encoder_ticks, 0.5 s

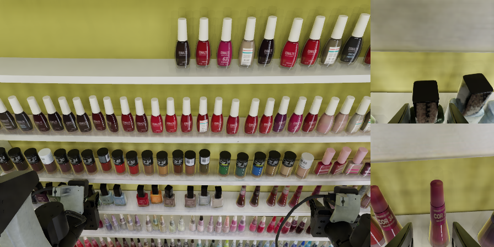R joints -20 141 41 86 -20 -4, 458 -355 -77, 97 1 -23, 1 -100 -2, 35. L joints 3 140 40 84 4 1, 469 263 -85, 96 -2 -29, -2 -100 1, 33. Camera 66 -16 503, 77 3 -63, 2 -100 -1
1818,3656,2516,3022,1821,2000,35,2082,3644,2499,3002,2096,2057,33

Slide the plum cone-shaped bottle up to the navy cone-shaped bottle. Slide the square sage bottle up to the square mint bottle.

1836,3654,2600,2946,1842,2004,22,2083,3643,2532,2981,2095,2057,8
